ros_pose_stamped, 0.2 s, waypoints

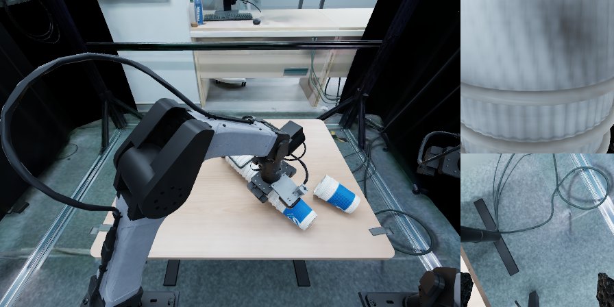R 261 -451 151, 42 -23 -88, -48 -88 0, 93. L 301 -41 35, 14 -20 -97, -60 76 -25, 90. Camera -52 85 547, 70 1 -71, 0 -100 -1
right_pose: {position: {x: 0.2612, y: -0.4514, z: 0.1506}, orientation: {x: 0.939, y: -0.237, z: 0.242, w: 0.064}}
right_gripper: {position: 0.0931}
left_pose: {position: {x: 0.3011, y: -0.0414, z: 0.0354}, orientation: {x: -0.327, y: 0.937, z: -0.120, w: 0.033}}
left_gripper: {position: 0.0897}

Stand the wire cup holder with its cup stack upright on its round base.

right_pose: {position: {x: 0.2614, y: -0.4512, z: 0.1506}, orientation: {x: 0.939, y: -0.237, z: 0.242, w: 0.063}}
right_gripper: {position: 0.0940}
left_pose: {position: {x: 0.3009, y: -0.0415, z: 0.0350}, orientation: {x: -0.326, y: 0.937, z: -0.121, w: 0.033}}
left_gripper: {position: 0.0893}
